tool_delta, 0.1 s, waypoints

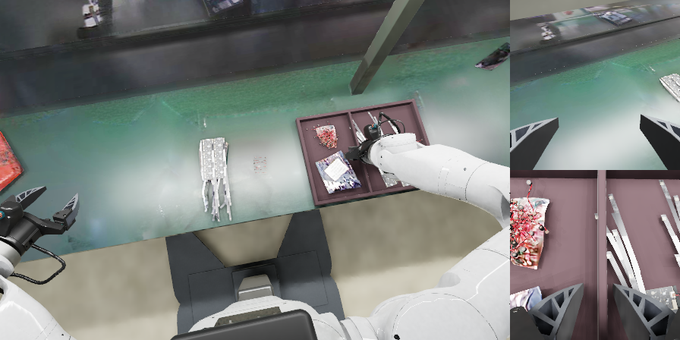R 325 939 307, -6 93 37, 98 0 18, 31. L -468 723 132, 16 60 78, 98 1 -22, 90. Camera 958, 0 97 26, 100 0 0

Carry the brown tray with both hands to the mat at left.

R513510462500500500501
